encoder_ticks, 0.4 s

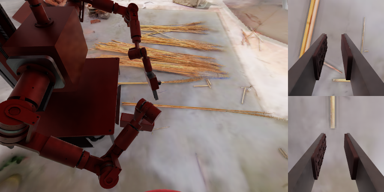R joints 146 -78 -136 -80 57 115 -32, 319 -203 109, -13 7 -99, 98 -14 -14, 23. L joints -161 -90 -148 -75 -55 35 -111, 460 33 126, 24 -36 -90, 14 -91 40, 17. Camera 352 -623 951, 3 63 -78, 100 -5 0
3711,1165,501,1133,2694,3360,1683,23,217,1027,361,1194,1417,2443,788,17

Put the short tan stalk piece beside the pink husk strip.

3673,1327,580,1028,2735,3404,1612,23,218,1024,362,1192,1423,2444,781,17
